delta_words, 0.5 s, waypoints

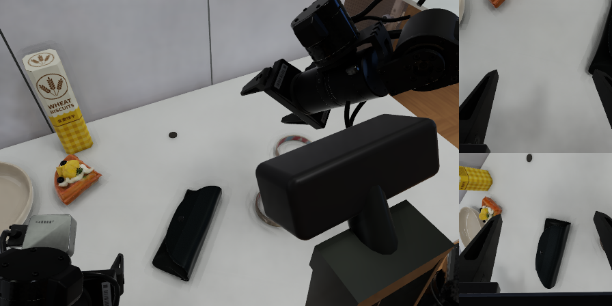R 61 362 427, -52 68 51, 78 63 -5, 84. L -193 445 205, -13 58 80, 99 7 11, 88. Camera 565, 0 74 67, 100 0 0

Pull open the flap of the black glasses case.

R left 104 down 93 near 48 tipnear 12 cw 3 tipright 7 close 1 L right 68 down 39 away 30 tipnear 6 cw 7 tipleft 3 close 1
